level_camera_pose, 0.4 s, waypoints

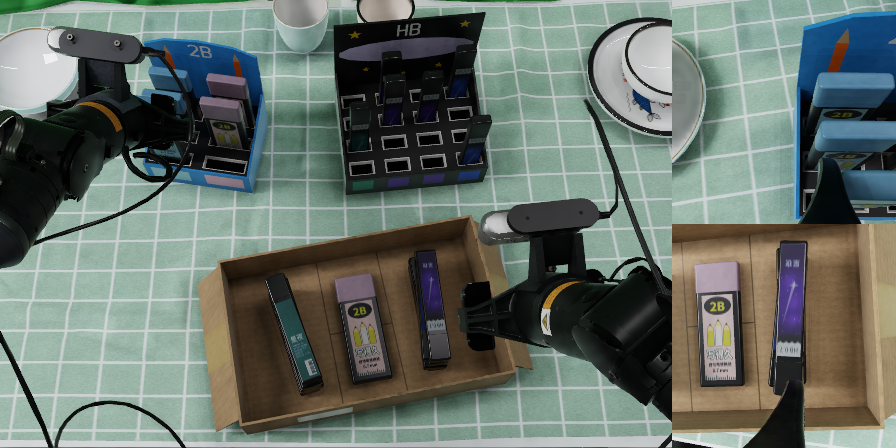R 160 678 208, -15 93 34, 98 10 15, 77. L -212 687 434, 11 74 67, 99 0 -16, 45. Camera 851, -1 92 39, 100 1 0
R540670302485593534598510515077 L447672358511574567599500484045

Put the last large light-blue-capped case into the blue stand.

R540670302485593534598510515078 L447675358511574567599500483000
